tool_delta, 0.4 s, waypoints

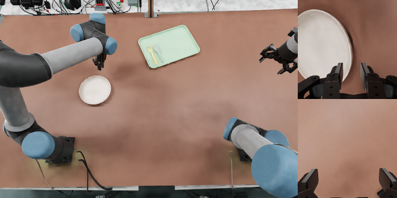R 547 713 439, -1 100 4, 75 3 -66, 85. L -309 934 587, -14 89 -42, 29 45 85, 26. Camera 1029, -1 93 37, 100 2 0

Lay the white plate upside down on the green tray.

L501498508500499499499
